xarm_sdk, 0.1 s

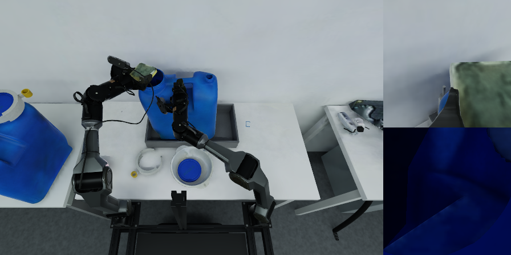R 450 55 374, 100 2 -1, 1 18 98, 18. L 452 204 423, 79 -53 -30, -53 -84 9, 72. Camera -129 21 996, 51 -2 -86, 0 -100 2
right.set_servo_cartesian([450.3, 55.0, 373.6, 90.6, 10.1, 91.5])
right.set_gripper_position(155)
left.set_servo_cartesian([451.7, 203.8, 422.7, 163.4, -71.7, -16.4])
left.set_gripper_position(616)

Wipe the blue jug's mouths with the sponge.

right.set_servo_cartesian([450.0, 57.3, 372.0, 91.2, 10.4, 91.9])
right.set_gripper_position(95)
left.set_servo_cartesian([448.1, 152.3, 419.9, 168.6, -70.5, -28.0])
left.set_gripper_position(524)
